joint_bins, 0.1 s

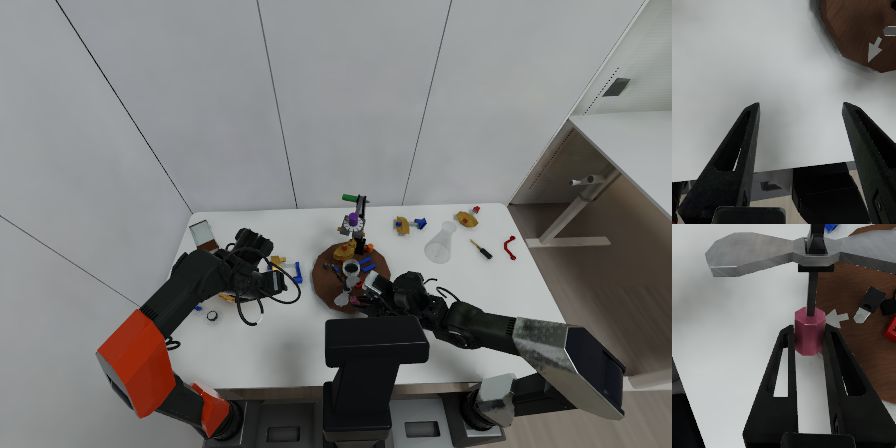R joints 55 85 -49 -4 5 0, 207 -25 153, 40 74 -54, 86 -51 -7, 16. L joints -34 92 -97 72 -2 -41, 231 175 186, 27 -27 -92, 7 -95 30, 48. Camera -75 21 831, 62 0 -79, -3 -100 -2

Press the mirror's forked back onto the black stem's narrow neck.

128 128 128 128 128 128 0 137 125 136 127 128 128 134
